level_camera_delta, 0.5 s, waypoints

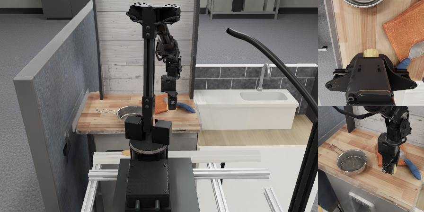R 43 465 856, 0 100 0, -2 0 100, 29. Camera 519, 0 48 88, 100 0 0

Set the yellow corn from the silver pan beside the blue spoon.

R510535504500502500493
